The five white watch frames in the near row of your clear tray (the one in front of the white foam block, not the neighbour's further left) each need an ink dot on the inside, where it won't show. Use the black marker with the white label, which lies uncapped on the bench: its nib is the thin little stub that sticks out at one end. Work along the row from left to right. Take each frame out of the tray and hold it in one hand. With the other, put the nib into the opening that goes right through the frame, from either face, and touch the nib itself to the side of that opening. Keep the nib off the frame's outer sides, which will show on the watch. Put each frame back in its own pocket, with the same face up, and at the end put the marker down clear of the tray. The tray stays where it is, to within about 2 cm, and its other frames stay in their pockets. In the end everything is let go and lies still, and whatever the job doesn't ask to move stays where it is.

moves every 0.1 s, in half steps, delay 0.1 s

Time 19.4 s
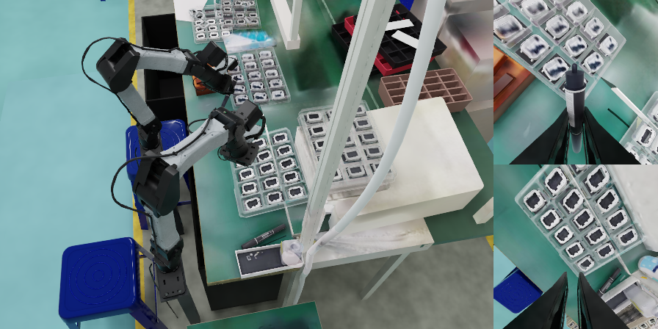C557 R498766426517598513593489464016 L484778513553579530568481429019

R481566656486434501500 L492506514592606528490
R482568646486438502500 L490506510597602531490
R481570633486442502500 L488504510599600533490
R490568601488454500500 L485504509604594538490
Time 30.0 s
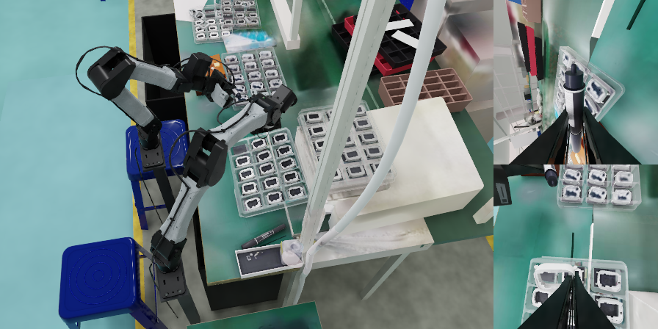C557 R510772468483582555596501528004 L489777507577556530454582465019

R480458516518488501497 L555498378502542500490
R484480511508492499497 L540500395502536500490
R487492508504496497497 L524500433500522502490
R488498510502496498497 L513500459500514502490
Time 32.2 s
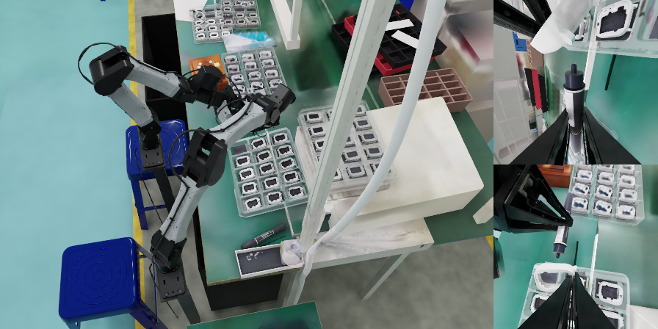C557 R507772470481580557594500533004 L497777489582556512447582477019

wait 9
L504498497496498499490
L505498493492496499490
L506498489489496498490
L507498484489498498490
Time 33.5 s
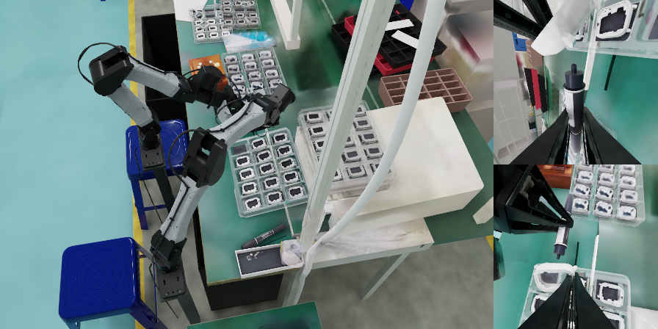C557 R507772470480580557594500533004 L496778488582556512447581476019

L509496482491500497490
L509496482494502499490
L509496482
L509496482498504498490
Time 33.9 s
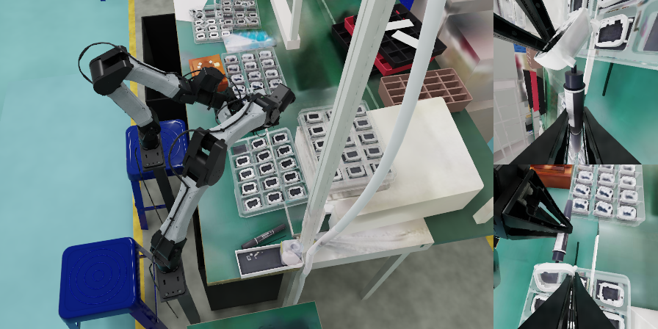C557 R507772470480580557594500533004 L497778486582557509447581474019

L509494482
L509494482498504498490
L509494482
L509494484498504498490
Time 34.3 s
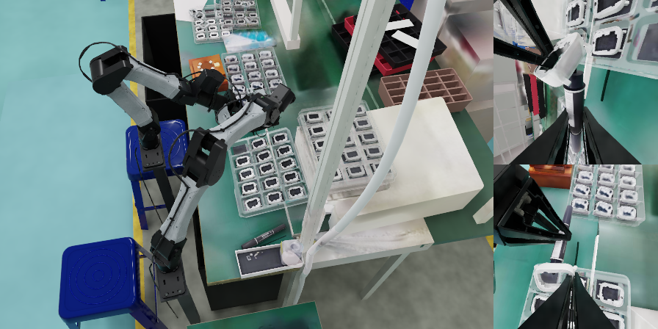C557 R507772470480580557594500533004 L498778483582557507446581476019

L509494482
L509494482498504498490
L509494482498504498490
L509494480498506498490
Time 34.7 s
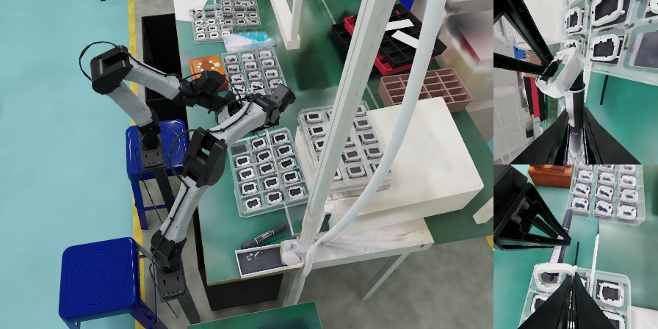C557 R507772470480580557594500533004 L498778481582557505446581477019

L508494478497506496490
R500496502 L510494476495508497490
R500496502 L508496476495508497490
R498496502 L508496478496508499490
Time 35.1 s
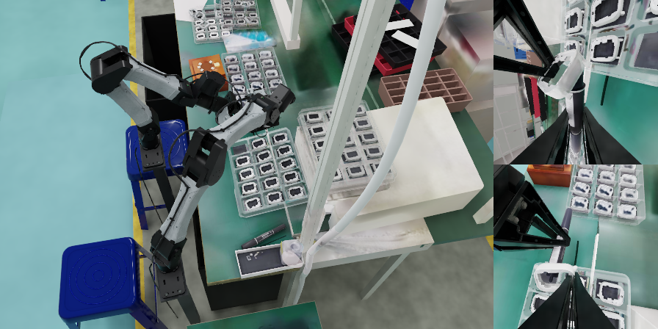C557 R507772470481580556594499533004 L498778481582557506446581478019

R498496502 L506496479496508499490
R498496502 L506496479496508499490
R498494502 L506496479496508499490
R498496502 L506496479496508499490
R498496502 L506496479496508499490
R498494502 L506496479496508499490
R498494502 L505498481494506499490
R497494505 L500500500500500500490
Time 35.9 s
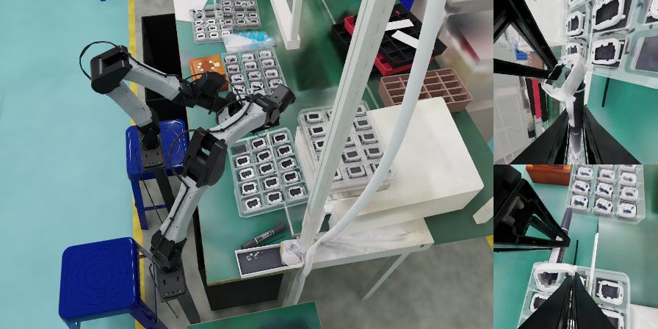C557 R507772470481581556594499533004 L499777479583556505446581478019

R495494505 L500500500
R495494505
R495494505
R495494505
R495492505
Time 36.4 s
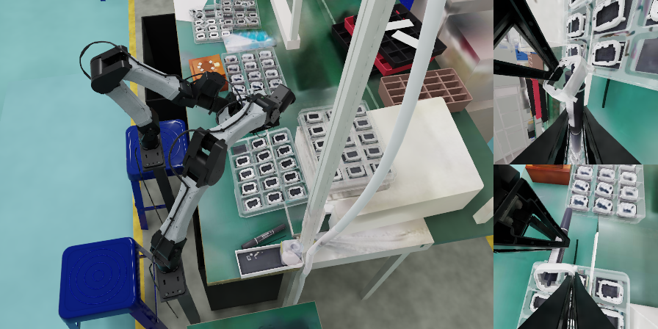C557 R507772470481581556594499533004 L499777479583556505446581478019

R495494505 L499502508
R497494505 L497500515500496500490
R497494505 L490500546500486500490
R495494505 L482502579500476500490
R497494505 L467500620504466501490
L453498647511458502490
R496510491488508502497 L435498658513454502490
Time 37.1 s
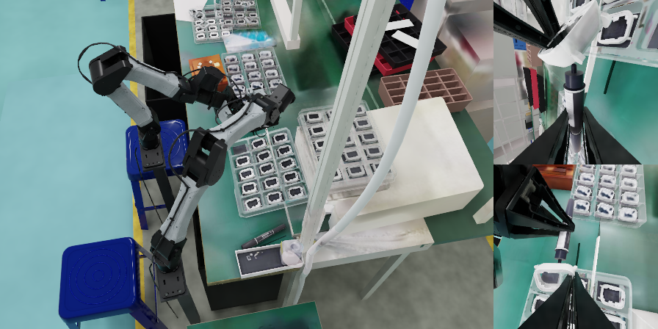C557 R506772471479579558594500535004 L495777493580557517449581470019

R489520482478512504497 L424496662513452502490
R474546468457520498497 L427494635513458502490
R467566461441524486497 L434494607511468502490
R458590434420526472497 L457496567508480501490
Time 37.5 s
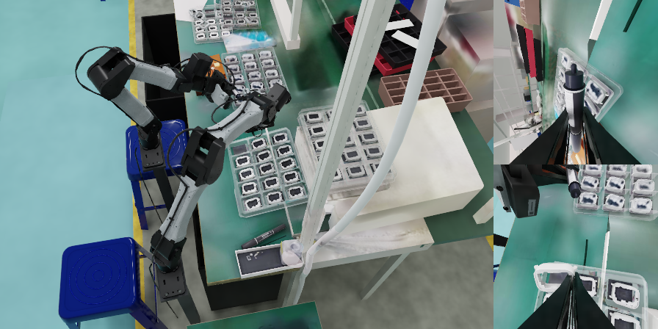C557 R499775468478586546595507531004 L484777514574557537456582463019

R457610410407526460497 L473496543506488501490
R484598411417524454497 L487496527502490500490
R514574428434522449497 L488496524500488498490
R546554461461518454497 L488496523499488496490
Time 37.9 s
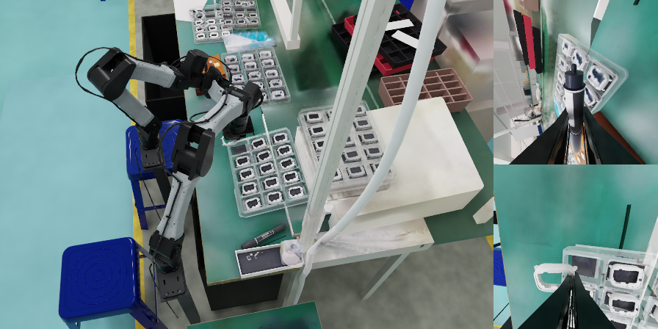C557 R488788459494599510597504524004 L482777517573557539457582462019

R558546483479516461497 L488496523499488496490
R551536491487512472497 L488496523499488496490
R538530483486510480497 L488496523500490498490
R530510488491504483497 L488496523502490498490
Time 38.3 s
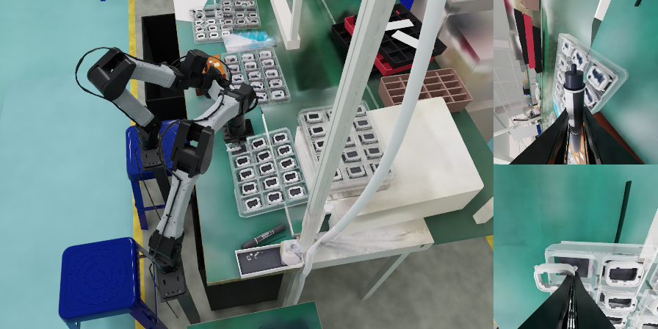C557 R493793460506600505598493520004 L482777517573557539458582461019

R528496499495500485497 L488496523502490498490
R527492501498498486497 L488496523502490498490
R527488505499498486497 L488496523502490498490
R528488507499498486497 L488496523502490498490
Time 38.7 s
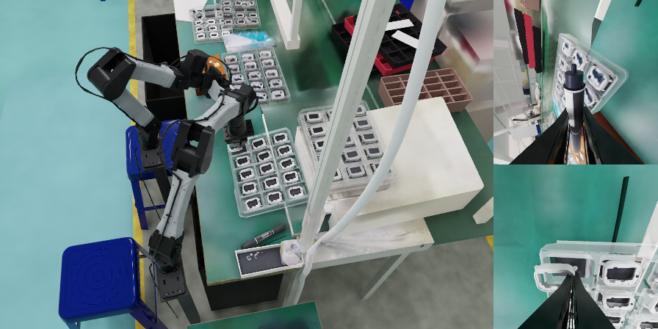C557 R494793460507600505598492520004 L482777517573557539458582461019

R527486505499498486497 L488496523502490498490
R525490504498498486497 L488496523502490498490
R524492500496498489497 L491498518500492500490
R524492500496498489497 L494500511
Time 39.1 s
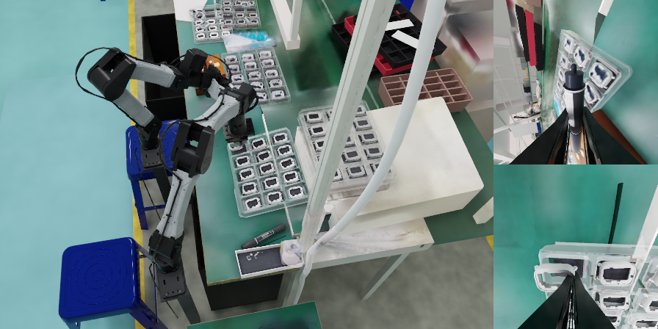C557 R494792461508599507597491520004 L481777519572556541460582460019

R522496498496500489497 L497500507
R521500494494500489497 L497500507
R521500494494500489497 L497500507
R521500494494500489497 L497500507
R521500494494500489497 L497500507
R521500494494500489497 L497500507
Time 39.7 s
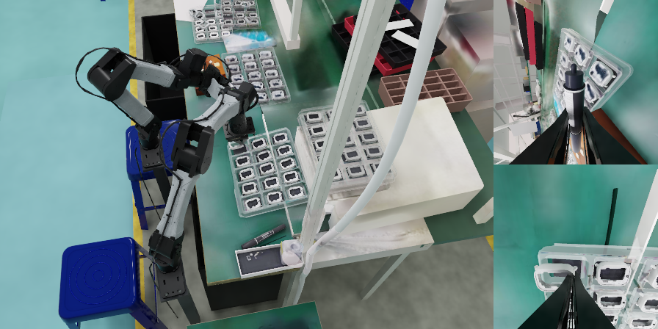C557 R495791461509599507597489521004 L481777519572556541460582459019

R517500495494500491497 L497500507
R513498496497500494497 L497500507
R508498497 L497502505
R506498497
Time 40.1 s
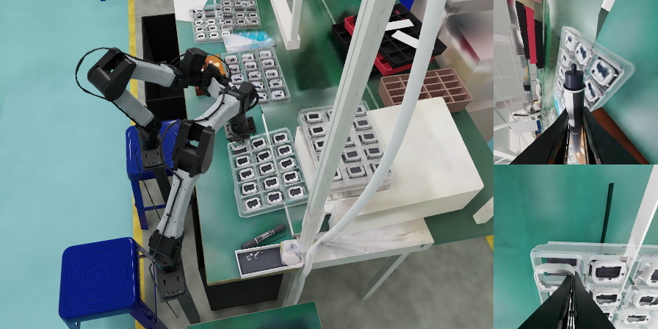C557 R497792461512599505597487521004 L481776520572555542460582459019

R504498497
R504498497
R504498497
R504498497
R504498497
R504498497
R504498497
R504498497
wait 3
R502504500
R502510500498500498497
R500512500
R502518500
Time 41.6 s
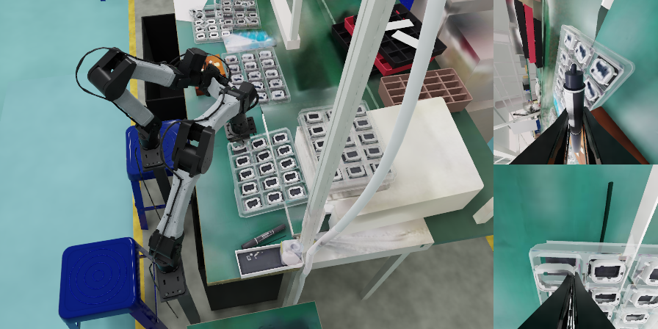C557 R497792461513599505597486522004 L481777520571556542460582459019

R502524498496502501497
R501526496
R501530496494502503497
R502530498494500501497
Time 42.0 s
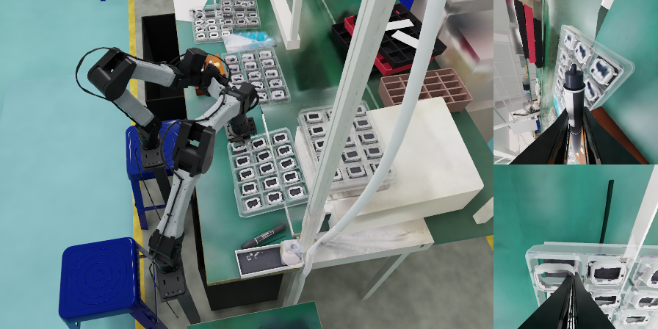C557 R497793461513599504597486522004 L481777520571556542460582459019

R500526498
R502524500
R502522500496502501497
R499522496
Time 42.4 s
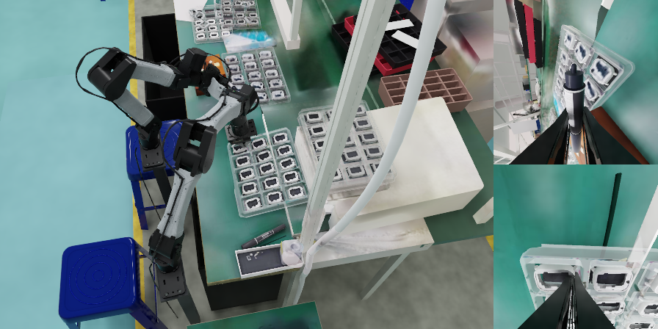C557 R498796461514599503597486522004 L481777520571556542460582459019

R499526494494502503497
R499520496
R499526494494502503497
R500500500500500500497
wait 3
R500502500500500500514
R500502500500500500507
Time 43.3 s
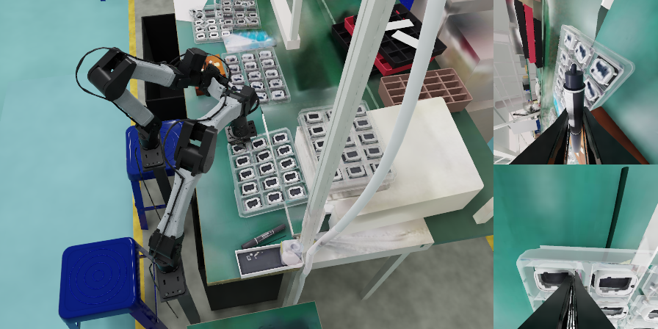C557 R498797461513599502597487522006 L481777520571556542460582459019

hold
hold
hold
hold
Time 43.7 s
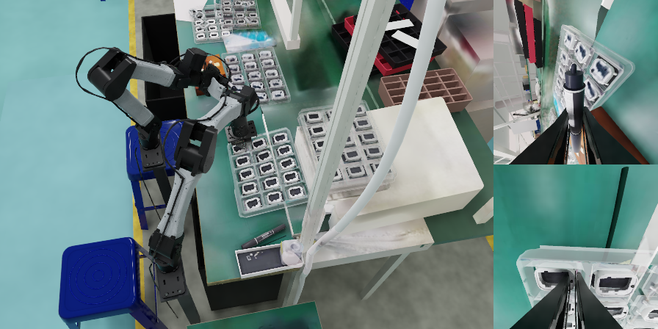C557 R498797461513599502597487522010 L481777520571556542460582459019

hold
R503472504506500497500
R506444509511500494500
R506426511517500493500
R506408513521500490500
R494422491515500493500
R484450466506502499500
R474476436503508508505
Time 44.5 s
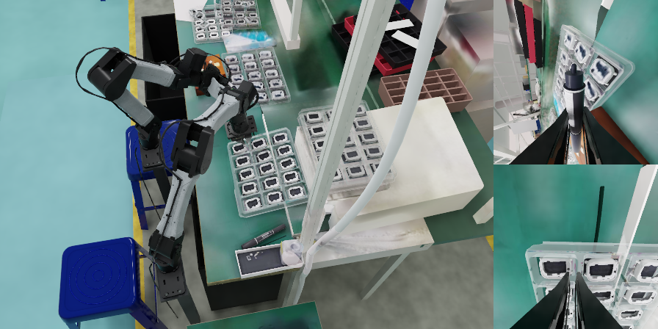C557 R497789460516599507596483521010 L481777520571556542460582459019

R472488422506516511505
R465486417508516511500
R463480421512516508500
R468490445509510506500
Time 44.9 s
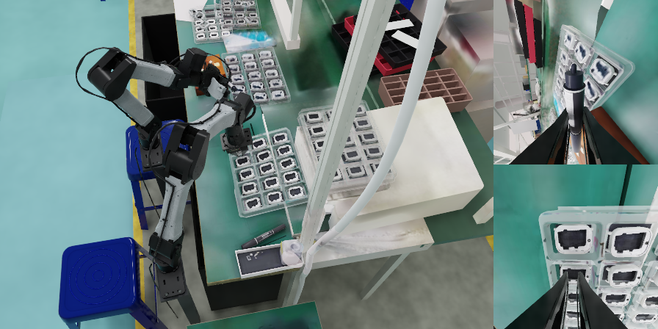C557 R493791446513599505598486517014 L481777520571556542460582459019

R473502464505508507500
R485504482503508506500
R490498490503506506500
R497490507504502501500
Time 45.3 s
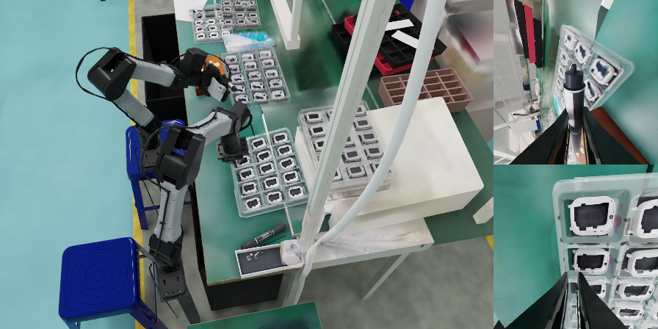C557 R490794441511599504598488516014 L481777520571556542460582459019

R499492514504500497500
R499492518504498497500
R504494520503496495500
R502494522
R501498518
R499498514
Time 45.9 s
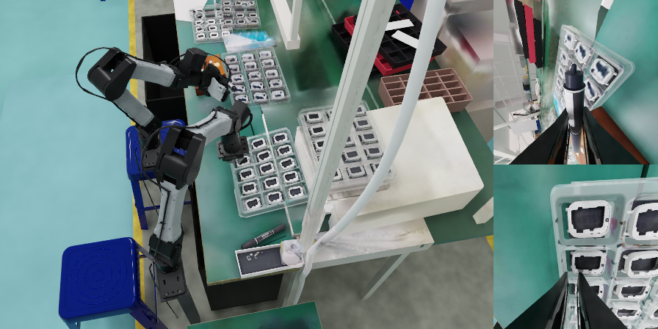C557 R491793442512599505598487516014 L481777520571556542460582459019

R499496514
R499496514
R498496513
R498496513
R496496513
R496496513
R498496513
R498496513
R498496513
R498496513
R498496513
R497496509
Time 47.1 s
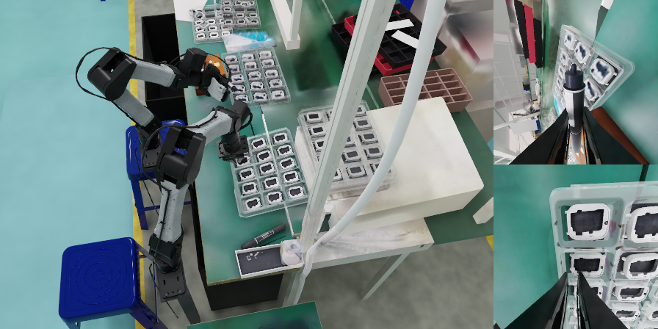C557 R491793443513599506598487517014 L481777520571556542460582459019

R497498507
hold
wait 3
R501500504
R503500506
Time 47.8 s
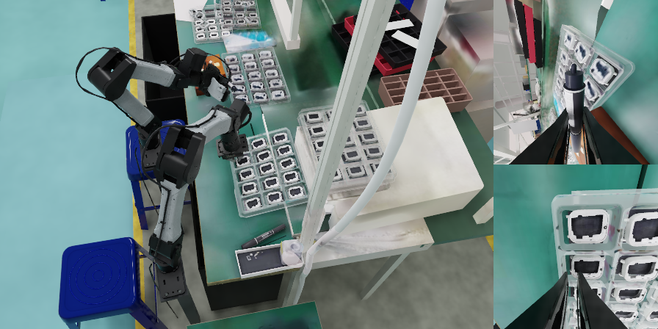C557 R490793444513599506598486517014 L481777520571556542460582459019

R505504505502500498500
R505510505
R502516500
R499522494494500501500
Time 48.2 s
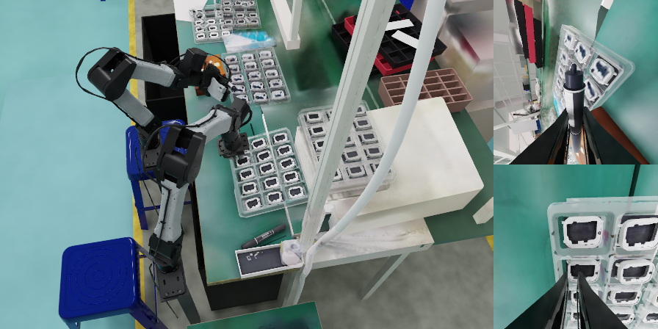C557 R492793446514599508597484517014 L481777520571556542460582459019

R496524491492500503500
R496526489492500503500
R496516491494500501500
R497512492
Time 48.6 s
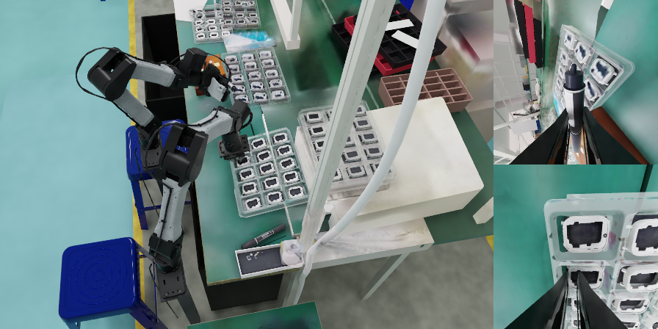C557 R492796446513599506597486517014 L481777520571556542460582459019

R497514492494500501500
R497514492
R500500500500500500500
R500500500
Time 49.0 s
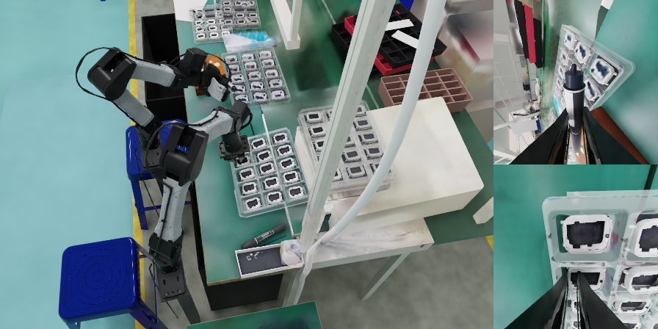C557 R492798446514599504597486518014 L481777520571556542460582459019

R500496500
R500496500
R500496498
R500496498
R500496498500500500486
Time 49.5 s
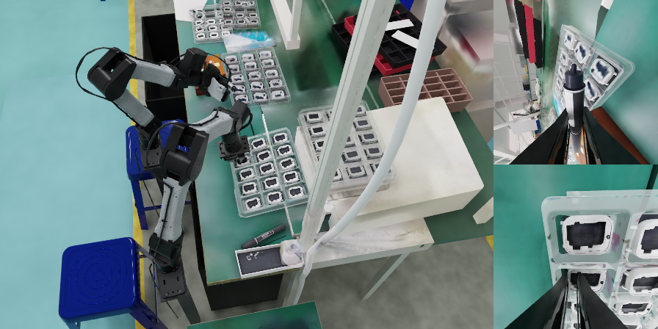C557 R492798446514599505597485518014 L481777520571556542460582459019

R500496498500500500486
R500496498
R500496498
R500496498
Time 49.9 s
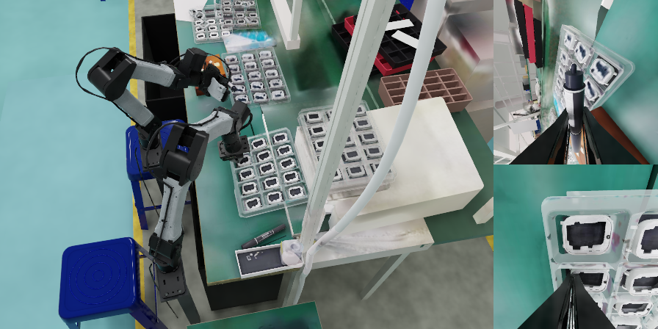C557 R492798446514599505597486518004 L481777520571556542460582459019

R500496498
R500496498
R500496498
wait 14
R503470506508500497497
R504442511515500493497
R507422515521500490497
R506416513521500490497
R503440508521504506497
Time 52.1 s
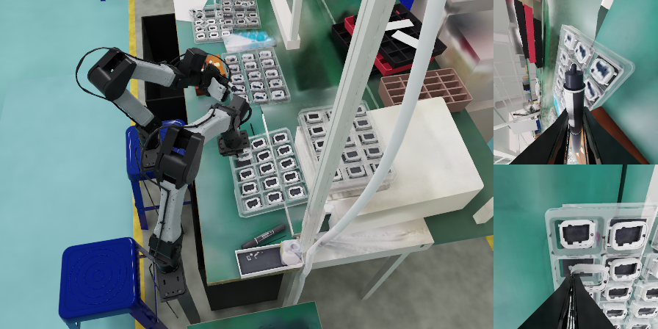C557 R493787448518597514597479516004 L481777520571556542460582459019

R501462504522506522497
R493476497527514546497
R486478490532522563497
R484456499547526579497 L513500483500506500490
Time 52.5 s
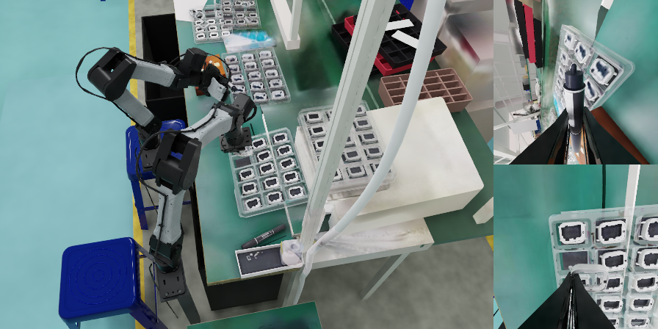C557 R494782445505597523599493509004 L481777520571556542460582459019

R479434510559526589497 L525500467500512500490
R482414511565524592497 L542500440500522500490
R482398513569522589497 L556500417500532500490
R484400513562516574497 L565500387500542498490
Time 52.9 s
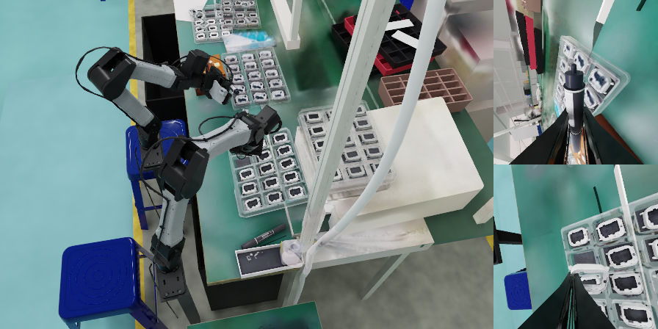C557 R495773444475583550595531496004 L486777513575556535456582463019

R484406511554510561497 L568500368500548498490
R481434509536504544497 L562500349500552500490
R483458507524502532497 L553500342500552500490
R490488510513498518497 L539500347500550498490
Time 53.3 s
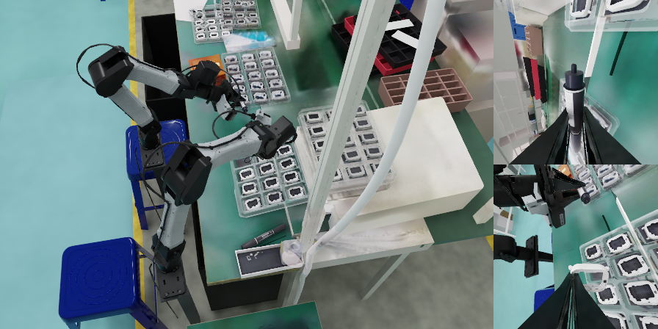C557 R495764445462565566586550500004 L495777493581556516448582475019

R494510513505496507497 L526500353500548498490
R498522513 L513500382500538500490
R502530512500496502497 L507500403500530500490
R500532510 L502500441500518500490
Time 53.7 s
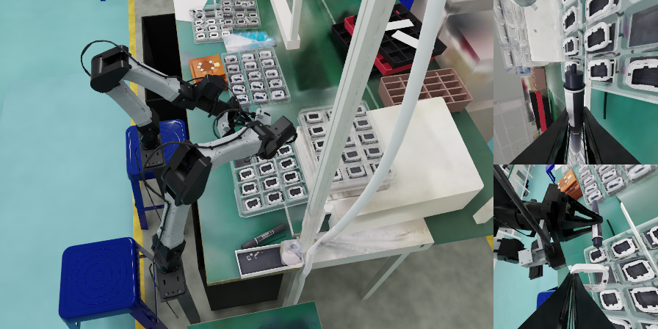C557 R495762446461562568586551502004 L500777469583556493444582490019

R497534509496496503497 L500500465500512500490
R497534509497496505497 L500500490500504498490
R499532508497498505497 L500500498500500498490
R499530508497498507497 L500500500
